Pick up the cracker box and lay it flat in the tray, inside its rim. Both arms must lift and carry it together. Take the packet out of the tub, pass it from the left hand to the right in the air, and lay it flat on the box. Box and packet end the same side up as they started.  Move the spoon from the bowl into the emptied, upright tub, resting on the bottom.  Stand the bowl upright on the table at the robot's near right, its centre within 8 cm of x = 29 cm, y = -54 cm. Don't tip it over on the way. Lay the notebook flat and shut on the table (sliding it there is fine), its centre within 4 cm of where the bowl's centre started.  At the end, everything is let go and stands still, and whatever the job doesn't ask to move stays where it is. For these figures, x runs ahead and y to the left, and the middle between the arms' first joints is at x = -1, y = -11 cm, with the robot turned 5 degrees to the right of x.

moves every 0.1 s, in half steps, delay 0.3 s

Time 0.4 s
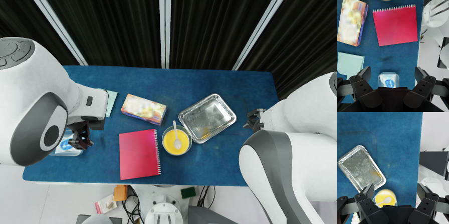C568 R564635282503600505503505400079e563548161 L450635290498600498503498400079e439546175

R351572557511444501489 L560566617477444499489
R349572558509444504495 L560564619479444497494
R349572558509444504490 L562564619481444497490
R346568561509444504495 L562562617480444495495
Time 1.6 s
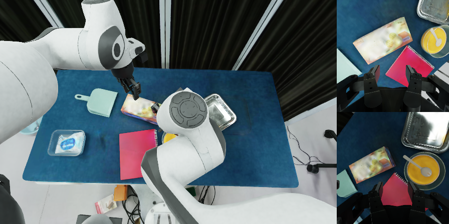C568 R500656304487595527574528438047e558541200 L472658334512597477573476436048e444548240

R389624552506462507500 L548612579485458489500
R416632543503470505500 L539620565490466492500
R444624530501480504500 L528610545493478496500
R465608523500488502500 L522596530495484497500
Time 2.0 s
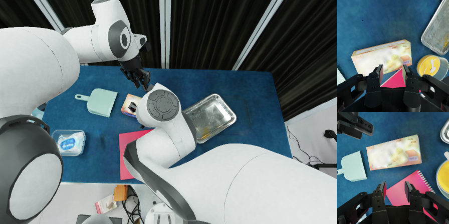C568 R480666312476593528586534461036e551545220 L479668347523594474585468459036e445557256

R478580518502492501500 L517568520498490499500
R485558514502494500500 L514546515500492498500
R488534511 L512526514
R490520509 L509514512
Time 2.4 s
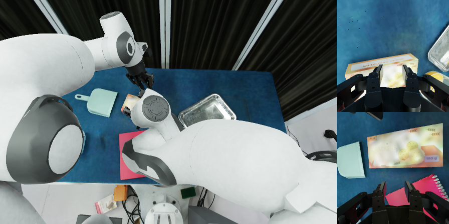C568 R473683315472592525588536468036e545553235 L482684352527592473588465469036e445566266

R490512509 L509508510
R492512508 L509508510
R493514506 L510510508
R493514506 L508510506
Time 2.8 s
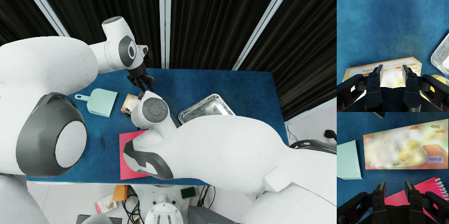C568 R472687316472592525588536469036e543555239 L482688353528592474588464470036e445569268

R495514503 L507510504
R495510503 L503508505
R499504502 L501504504
hold
